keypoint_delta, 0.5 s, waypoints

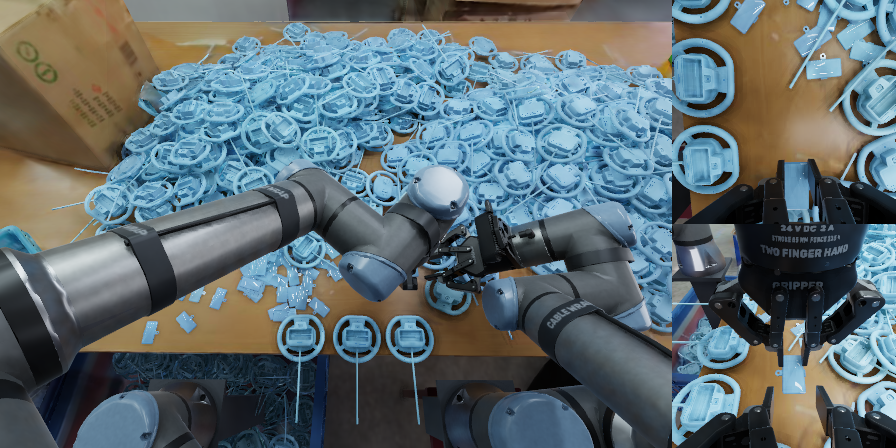R 194 644 229, -76 65 0, 0 0 100, 41. L 134 659 230, 1 100 0, 0 0 100, 24. Camera 762, 0 89 46, 100 0 0

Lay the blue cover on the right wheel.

R478516499499500496500499505 L501501499499501500499501500
